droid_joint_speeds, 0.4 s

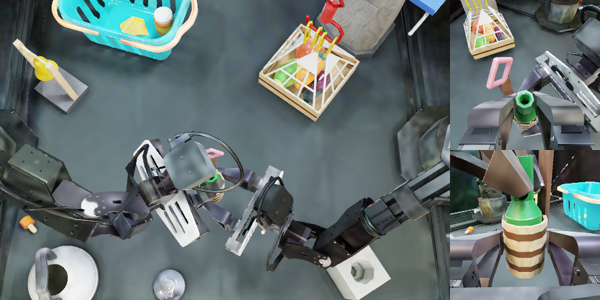R joints 34 22 30 -110 71 149, -91 6 145, 50 86 -6, 86 -50 -6, 40. L joints -27 5 12 52 54 -82, -89 1 205, 38 -67 -64, -87 -49 -1, 15. Camera -242 -14 848, 29 0 -96, 0 -100 0

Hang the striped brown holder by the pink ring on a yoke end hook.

[0.00, 0.00, 0.01, 0.00, 0.00, 0.01, 1.00, -0.01, -0.02, -0.03, -0.02, 0.03, 0.03, 1.00]
